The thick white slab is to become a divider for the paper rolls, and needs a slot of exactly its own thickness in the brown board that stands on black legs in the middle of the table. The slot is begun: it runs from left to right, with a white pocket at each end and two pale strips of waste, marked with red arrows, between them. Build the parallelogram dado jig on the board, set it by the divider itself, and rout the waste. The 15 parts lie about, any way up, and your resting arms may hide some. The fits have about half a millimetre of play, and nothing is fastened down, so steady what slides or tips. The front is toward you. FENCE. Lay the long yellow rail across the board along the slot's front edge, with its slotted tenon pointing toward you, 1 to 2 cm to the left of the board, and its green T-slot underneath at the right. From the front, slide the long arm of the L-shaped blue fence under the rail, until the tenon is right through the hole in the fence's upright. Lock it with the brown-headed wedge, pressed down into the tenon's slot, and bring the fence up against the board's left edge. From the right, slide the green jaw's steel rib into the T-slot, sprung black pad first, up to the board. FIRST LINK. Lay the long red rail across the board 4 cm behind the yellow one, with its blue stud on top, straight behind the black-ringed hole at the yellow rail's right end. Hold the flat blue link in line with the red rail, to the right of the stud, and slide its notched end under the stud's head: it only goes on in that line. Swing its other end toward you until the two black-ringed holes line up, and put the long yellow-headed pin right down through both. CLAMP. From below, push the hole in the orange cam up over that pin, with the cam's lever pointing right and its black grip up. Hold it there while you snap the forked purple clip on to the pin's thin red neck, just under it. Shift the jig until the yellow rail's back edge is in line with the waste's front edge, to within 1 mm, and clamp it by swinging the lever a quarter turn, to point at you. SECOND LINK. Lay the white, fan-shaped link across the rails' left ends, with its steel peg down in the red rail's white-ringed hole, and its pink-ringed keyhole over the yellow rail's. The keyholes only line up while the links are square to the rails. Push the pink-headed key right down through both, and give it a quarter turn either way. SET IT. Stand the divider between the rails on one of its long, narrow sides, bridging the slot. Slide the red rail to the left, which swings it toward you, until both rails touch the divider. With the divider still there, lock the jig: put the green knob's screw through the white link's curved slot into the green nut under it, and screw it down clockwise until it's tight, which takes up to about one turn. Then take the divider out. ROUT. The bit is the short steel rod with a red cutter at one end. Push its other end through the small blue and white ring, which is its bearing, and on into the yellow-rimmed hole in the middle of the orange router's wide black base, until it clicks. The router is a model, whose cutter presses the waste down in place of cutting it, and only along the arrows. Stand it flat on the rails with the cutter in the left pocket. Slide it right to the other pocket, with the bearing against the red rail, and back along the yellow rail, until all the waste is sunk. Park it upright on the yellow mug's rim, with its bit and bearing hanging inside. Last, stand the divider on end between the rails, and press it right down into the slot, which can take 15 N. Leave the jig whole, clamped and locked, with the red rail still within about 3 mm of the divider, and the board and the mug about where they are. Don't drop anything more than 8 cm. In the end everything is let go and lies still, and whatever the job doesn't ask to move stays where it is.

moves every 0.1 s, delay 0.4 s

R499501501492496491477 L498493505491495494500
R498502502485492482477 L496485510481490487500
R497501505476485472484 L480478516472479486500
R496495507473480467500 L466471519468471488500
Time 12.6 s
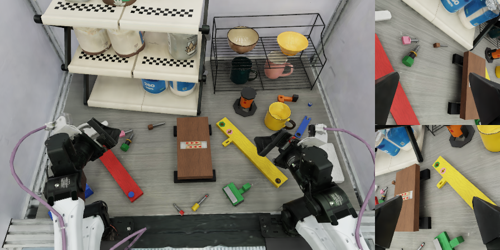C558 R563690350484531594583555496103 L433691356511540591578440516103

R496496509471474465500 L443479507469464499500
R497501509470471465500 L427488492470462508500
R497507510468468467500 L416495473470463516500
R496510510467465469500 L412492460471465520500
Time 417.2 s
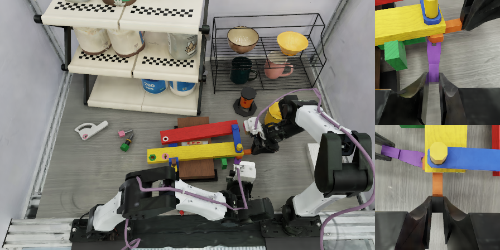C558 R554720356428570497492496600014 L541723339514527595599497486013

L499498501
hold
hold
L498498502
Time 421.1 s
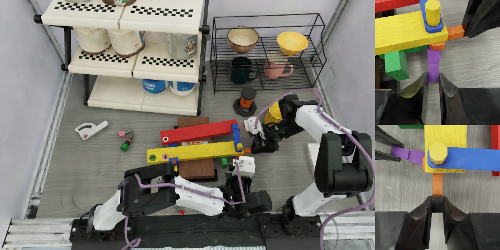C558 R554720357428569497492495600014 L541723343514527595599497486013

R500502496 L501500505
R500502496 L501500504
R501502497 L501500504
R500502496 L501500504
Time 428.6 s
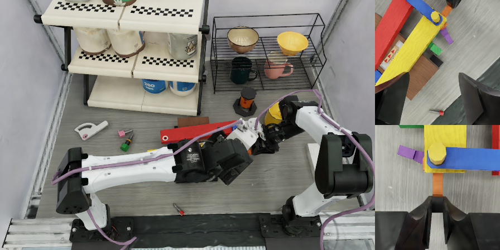C558 R554720356428570497492496600014 L525690336544572553565516425072

L484552519487529501500
L495558502489522501500
L504546492492515500500
L511529493495511498500
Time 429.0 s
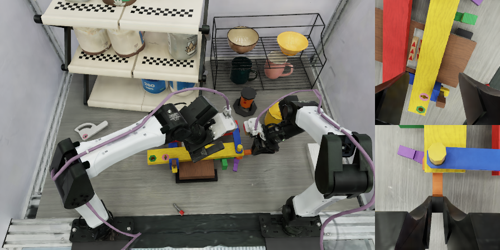C558 R554720356428570497492496600014 L508697352543587525533511406072

L512515499497507496500
L510513499497505497500
L508514498496504498500
L506514497496504499500
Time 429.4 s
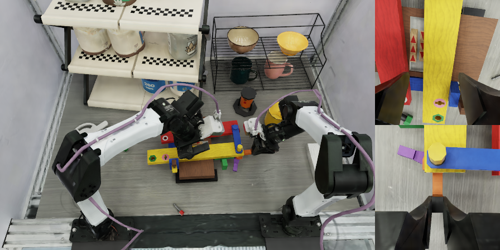C558 R554720356428570497492496600014 L502709355543590511517503402072

L504514497496503500500
L502511498497502500500
L501505499
hold
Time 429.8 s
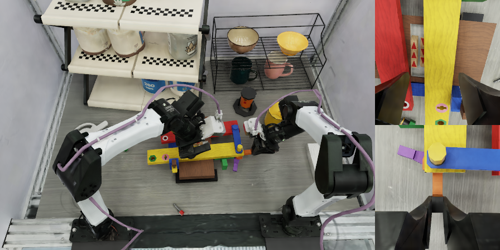C558 R554720356428570497492496600014 L504710355546588510514503401072

hold
hold
hold
hold
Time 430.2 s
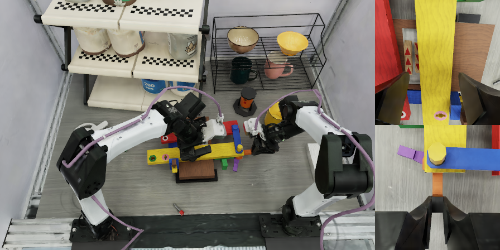C558 R554720356428570497492496600014 L505713354546588506511500401072

L499503500500499500494
L500507500500499500494
L500510499500499500495
L500510499
L501509500
L501509501
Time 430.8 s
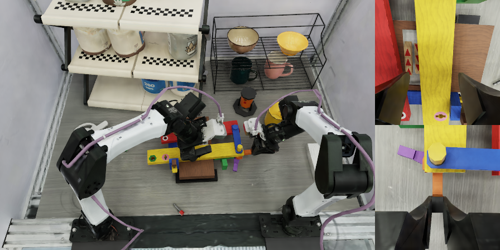C558 R554720356428570497492496600014 L505713354547588505511500401069

L501510501
L501508501
L501506501
L501503501
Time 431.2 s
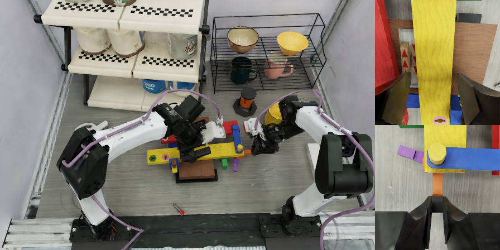C558 R554720356428570497492496600014 L505716354547588505511500401066

L500502500
L500503500
L500502500
L499502500
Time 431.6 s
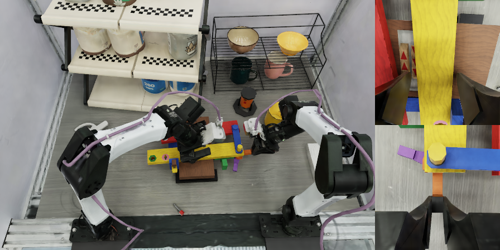C558 R554720356428570497492496600014 L505718354547588506511501401066

L499502499
hold
hold
L500501500500500501460
L500500500500500501460
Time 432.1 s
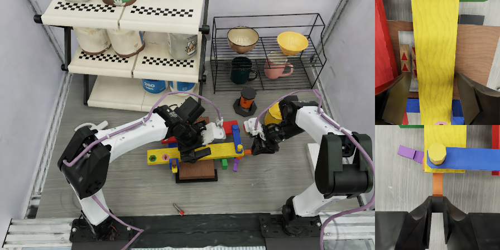C558 R554720356428570497492496600014 L505718354547588506511500401066

L500500501501500501460
L500500501501500501460
L500500501501500501460
L500500501501500500460
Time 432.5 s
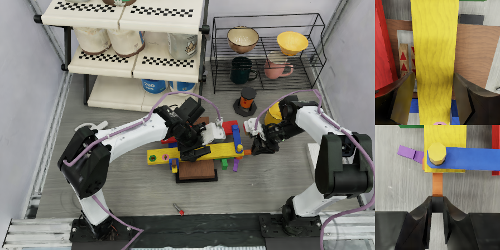C558 R554720356428570497492496600014 L505718354547588505512500401052

hold
hold
hold
hold
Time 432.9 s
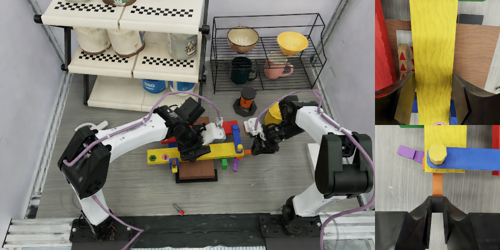C558 R554720356428570497492496600014 L505718354547588505512500401050

R501498498501501501490 L500500501501501500490
R501497496502502501490 L501500500501502501490
R502497494501503501490 L501500500501503501490
R501498492501503501490 L502500499501504501490
R501502491499504501490 L502500499501504500490
R502505490498504501490 L503501499501505500490
R501505492498504502490 L502501499500504500490
R501505494498503502490 L502501499
R501505495498502502490 L502501500
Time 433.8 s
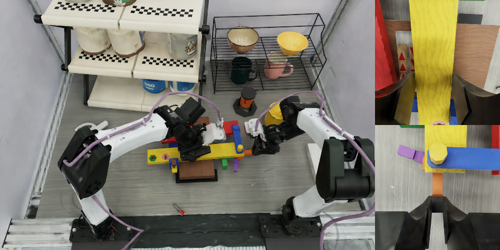C558 R554719355429570499493494600014 L505718354547588505510500401050

R501504496 L502501500
R501504496 L502501500
R500504496
R500504497
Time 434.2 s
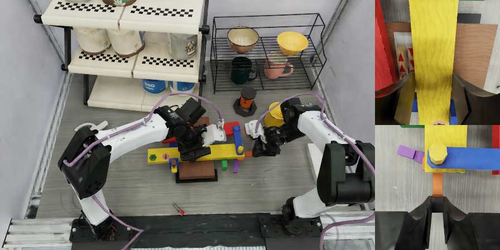C558 R555719354429570500495494600014 L506718353547588505508501400050

R500502499
hold
hold
hold
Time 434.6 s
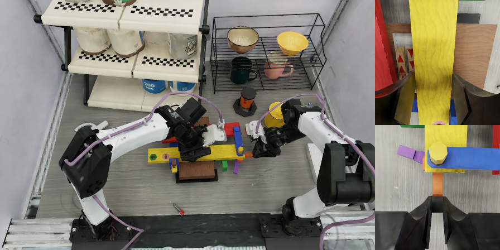C558 R555720353429570500496495600014 L506718353546589504507500400050

hold
L501500501
R499500501
L501500502
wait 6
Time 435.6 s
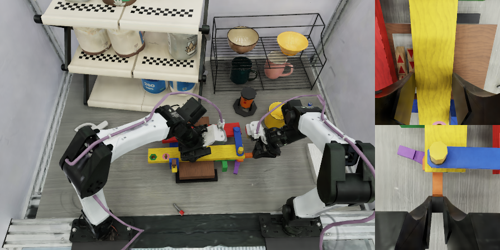C558 R555720353428569500496496600014 L506718353546589503507500400050

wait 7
R500499502 L501499502
R500499502 L501499503
R500499502 L501499503
R500499503 L501499503
R500499503 L501499503
R500499503 L501499502
R500499503 L502499502
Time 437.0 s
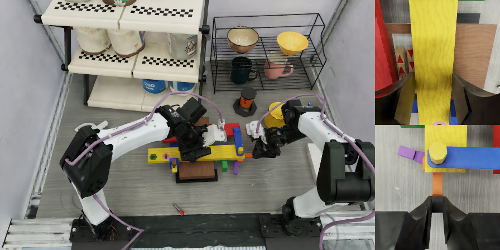C558 R555720353428569500496497600014 L506718353546589503507500400050

R500499503 L502499502
R500499503 L502499502
R500499502 L501499502
R500500502 L501499502
R500499502 L501499503
L502499502
L502499502
L502499502
L502499502
L502499502
R500500501 L502499502
R500500502 L502499503
L501499503
R500500502 L501499503
R500500502 L501499503
R500500502 L501499503
R500500502 L501499503
L501499503
L501499503
L501499503
L501499503
L501499503
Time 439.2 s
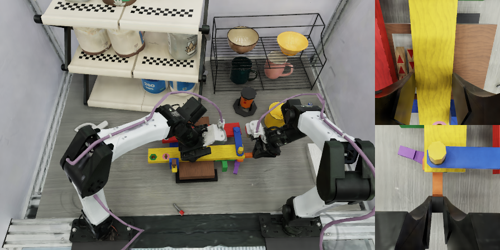C558 R555720353428569499496497600014 L506718353546589502507499400050

L501499503
L501499503
L501499503
L501499503
L501499503
L501499504
R500500502 L501499504
R500500502 L501499504
L501499504
L501499504
L501499504
L501499504
L501499504
L501499504
L501499504
L501499504
L501499504
L501499504
L501499504
L501499504
L501499503
L501499503
L499502501501500501490
R500500499 L498504499500500501490
L496505497499500502490
L496505497
L495508496498500503490
L493510495498500504490
L492511494497500505490
L492511495497499505490
L492511495497499505490
L492511495498500505490
L492511495498499505490
L492511495497499505490
L492511495498499505490
L492511495498499505490
L492511495498499505490
L492511495497499505490
L492511495498499505490
L492511495498499505490
L492511495498499505490
L492511495498499505490
L492511495498499505490
L492511495498499505490
R499494497503508500490 L492511495498499505490
R499488496507516500490 L492511495497499505490
R498490492505524501490 L492511495497499505490
R497494491501528502490 L492512494497499505490
R496503491496530503490 L491513494498499505490
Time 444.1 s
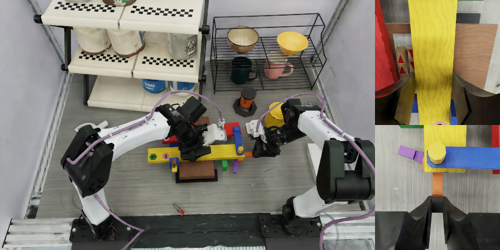C558 R555720354428569500497497600014 L506718354546589502507499400050

R495508491494530503490 L490514494497498506490
R494509491493530503490 L490513494497498506490
R494510491492531503490 L490513494497498506490
R493510491492531503490 L490513494497498506490
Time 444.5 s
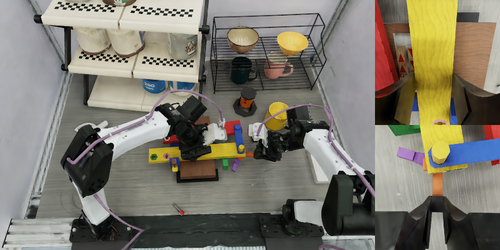C558 R555717351430568520517489598014 L506718354547588502506499400050

R492511491492532503490 L490513494497498506490
R491510491493532504490 L490513494497498506490
R491509492493532504490 L490513494497498505490
R493508496494525504490 L490512494497498505490
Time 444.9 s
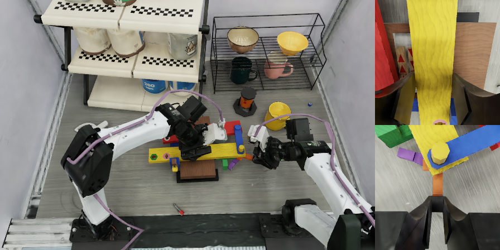C558 R554717348436567538543490590014 L506718354547588502506499400050

R495508498494517504490 L490512494497498505490
R496508500495510504490 L490512494497498505490
R497508501496506503490 L490512494498498505490
R497508502498504501490 L490512494497498505490
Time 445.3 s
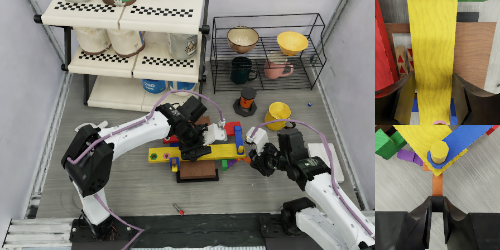C558 R552718345448568552565491576014 L506718354547588501505499400050

R497508502498504501490 L490512494497498505490
R498507502 L490512494497498505490
R498504502 L490512494498498505490
R498501502 L490511494498498505490
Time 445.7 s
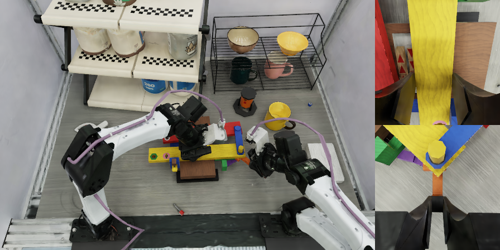C558 R552718345451569554572496570014 L506718354547588501505499400050

R498500502 L490511494498498505490
R499500502 L490511494498498505490
R499500502 L490511494498498505490
R499500503 L490511494498498505490
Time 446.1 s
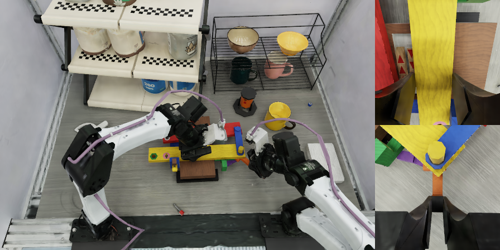C558 R552719345452569555573497568014 L506718354547589501505499400050

R499500502 L490511494498498505490
R499500503 L490511494498498505490
R499500503 L490511494498498505490
R499500502 L490511494498498505490
R499500502 L490511494498498505490
R497500499500507500490 L490511494498498505490
R496501496500514500490 L490511494498498505490
R494501495500521501490 L490511494498498505490
R493502494498525502490 L491511494498498505490
R493502495498527503490 L491510494498498505490
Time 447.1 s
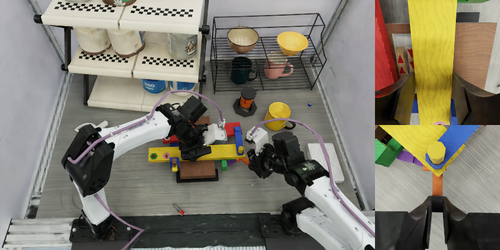C558 R551720345453569555574497567014 L506718354546589501505499400050

R492500496498528503490 L490511494497497505490
R492499497498528504490 L490511495497497505490
R492498498498528503490 L490510495498497505490
R494498499498520503490 L491510494498498505490
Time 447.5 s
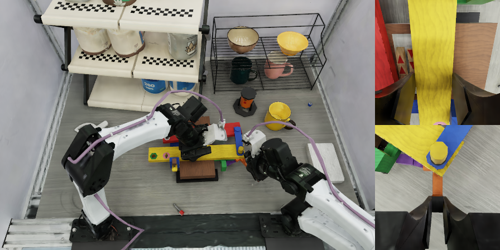C558 R550720343464569563584494554014 L506718354546589501505499400050

R494498499498520503490 L491510494497498505490
R494498499498520503490 L490510494497497505490
R495497499498518502490 L490510494497497505490
R494498500499519501490 L491510494498498505490
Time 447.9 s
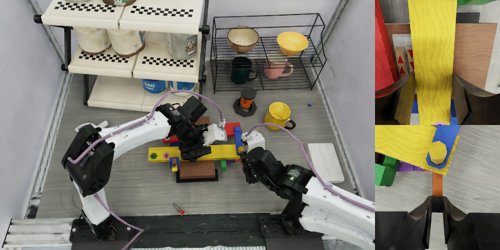C558 R547720342480568570595495532014 L506718354546589501505499400050

R494498500499520502490 L491510494497498505490
R495498500499517501490 L491510494497498505490
R497497501499512501490 L490510494498498505490
R499498501499507501490 L491510494497498505490
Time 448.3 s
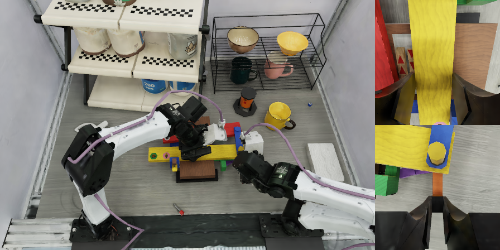C558 R545720342491568572599497516014 L506718354546589501505499400050

R501499500499504500490 L491510494497498505490
L490510494497498505490
L491510494497498505490
L491510494497498505490
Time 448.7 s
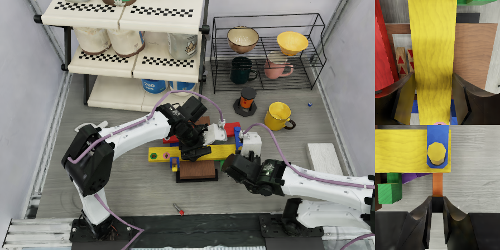C558 R544720342501569573600497502014 L506718354546589501505499400050

L491510494497498505490
L490510494497498505490
L491510494497498505490
L491510494497498505490
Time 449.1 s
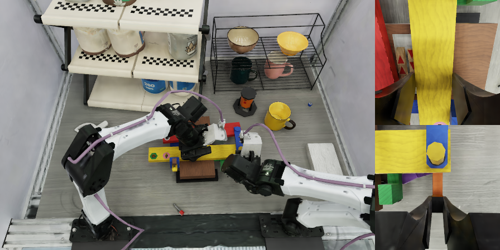C558 R544720342501569573600498501014 L506718354546589501505499400050

L490510494497498505490
L490510494497498505490
L491510494497498505490
R502499500500500499515 L490510494497498505490
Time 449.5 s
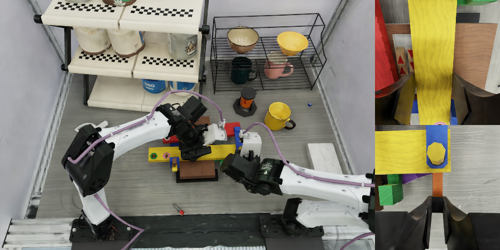C558 R544720342502569572600497499014 L506718354546589501505499400050

R502499500500500499515 L490510494497498505490
R502499501500500499514 L490510494497498505490
R504499501501499497500 L490510494498498505490
R505500501501499496500 L490510494498498505490
R505500501501499497500 L490510494497498505490
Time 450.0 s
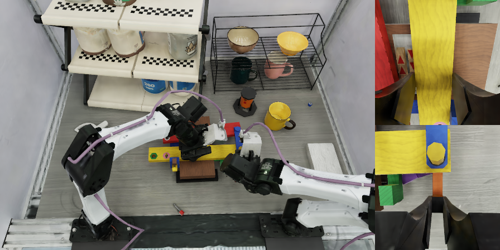C558 R543720342502570571600499499021 L506718354547588501505499400050

R505500501501499497500 L490510494497498505490
R504500501501499497500 L490510494498498505490
R504500501501499497500 L490510493498498505490
R504500501 L490510493497498505490
R504500501 L490510494497498505490
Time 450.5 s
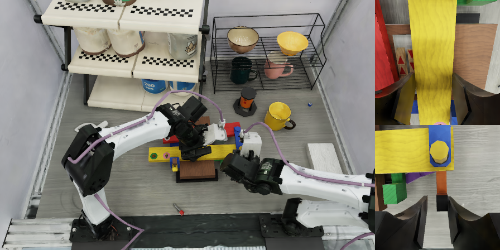C558 R543720341501570571600500498028 L506718354547588501505499400050

R504500501 L490511494497498505490
R503500501 L490510494498498505490
R503500501 L490510494498498505490
R503500501 L490510494497498505490
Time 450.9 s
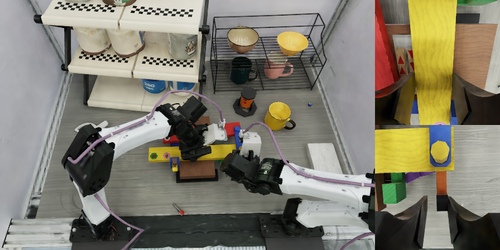C558 R543720341501570571600499500028 L506718354547588501505499400050

R503500501 L490511493497498505490
R503500501 L490510493497498505490
R503500501 L490510494498498505490
R502500501 L490510494497498505490
R502501500 L490510494497498505490
L490511494497498505490
L490510493497498505490
L490510494498498505490
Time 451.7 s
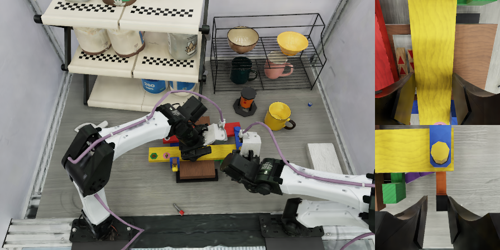C558 R543720341501570571600498500028 L506718354547588501505499400050

R501501499 L490510493497498505490
R501501499 L490510493497498505490
L490510494498498505490
R501501499 L495505497499499503516
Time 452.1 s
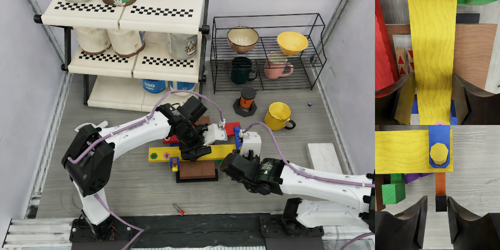C558 R543720342502570572600498500028 L506718354547588501505499400050

R501501499 L500500500500500500516
R501501499 L500500500500500500515
L499498498
L499498497
L499498497
L499498497
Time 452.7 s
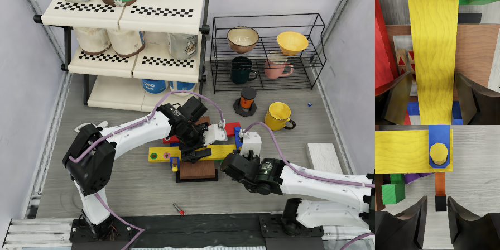C558 R543720342502570572600498500028 L507719354546589501505499400063

L499498497
L499498497
L499498497
L499498497
L499498497
L499498497
L499498497
L499498497
R501497500 L500484497
R502493500 L501471496500499500500
R502490500 L503446499501499498500
R501486501 L505422501502498497500
R498481502 L504404502504498494500
R496479503 L500400497504498494500
R496478503 L484407496502496495500
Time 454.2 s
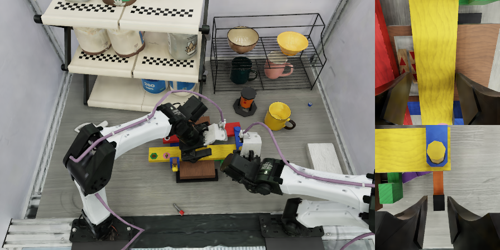C558 R544720341503570571600496500028 L507718355546589501504500400064

R498479502 L471411497501495495500
R499478502 L451429509500492497500
R500476502 L436444522499489497500
R507476504495497499500 L424464529498487499500
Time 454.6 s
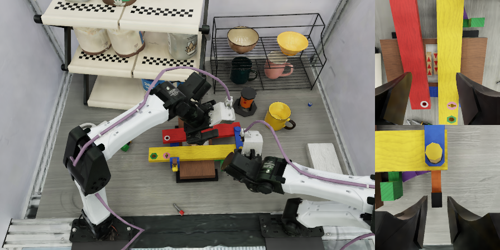C558 R544717341503570571600496500028 L513692360554583509504508400064

R514477505491495496500 L421474530498488499500
R526479507482488494500 L423482526498489499500
R533481504475479494500 L425485524499490498500
R542472504476465499500 L424488520500490497500
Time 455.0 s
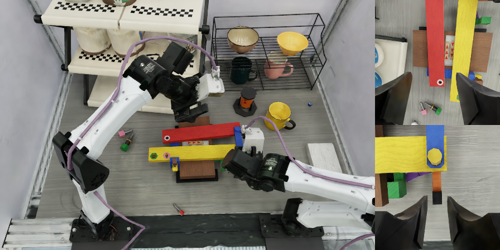C558 R545713341503570571600496499028 L501671369558579519513514402064

R545461503479452505500 L424489517500490496500
R538451502493445510500 L424490512501489496500
R528444503506440513500 L425493509501489495500
R517447503516445512500 L426496504501490495500
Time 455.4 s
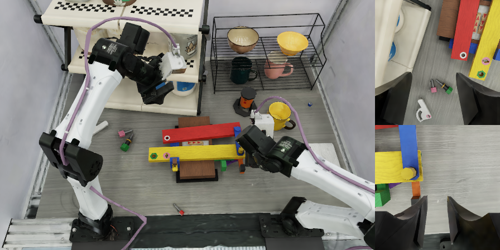C558 R556707347508579560600490499028 L476669384554580528528515405064

R509449505523450510500 L426501500501490495500
R494462504521460508500 L426509495499490495500
R481474503516469506500 L428515491498490495500
R475483502511477506500 L433523490498490494500
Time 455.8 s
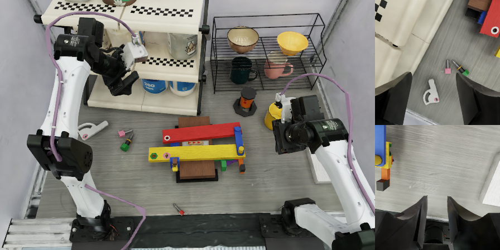C558 R575696350491586550597496524028 L448669393549578539542518411064

R481485503508485506500 L438530489498491494500
R484486504508489505500 L456545491497493494500
R486486504507491505500 L472556495496496494500
R487487504506493505500 L493566495495498494500
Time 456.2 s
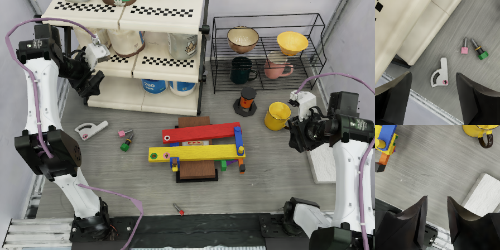C558 R580688350473579555587497549028 L421675395544577546555517418064

R489490503505495505500 L503568496495499495500
R492494502503497504500 L510564498496499496500
R495498501501498503500 L512558501498499497500
R498500501 L513545507
